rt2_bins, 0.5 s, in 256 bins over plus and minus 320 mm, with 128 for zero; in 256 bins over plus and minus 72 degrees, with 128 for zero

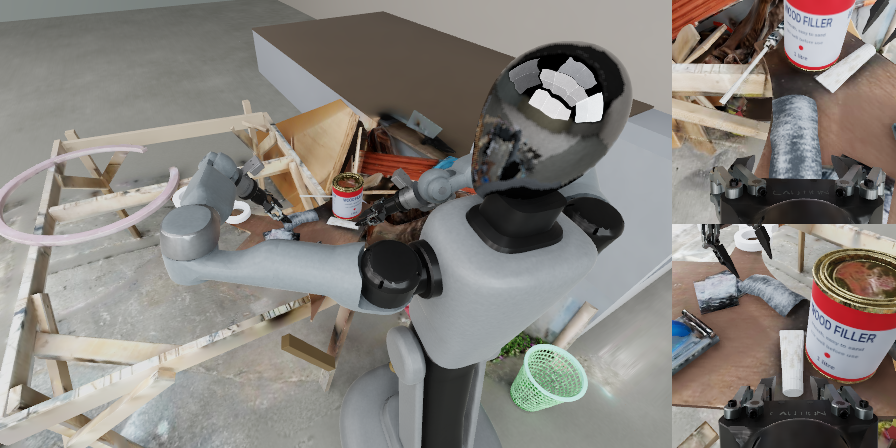R 429 92 43, 44 56 -70, 79 -61 0, 41. L 523 325 44, 13 -56 -82, -98 -21 0, 86. Camera -288 380 785, 68 -20 -70, -27 -96 0

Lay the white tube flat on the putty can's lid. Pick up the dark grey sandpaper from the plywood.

0 134 135 119 128 128 128 154 129 121 117 128 128 128 40
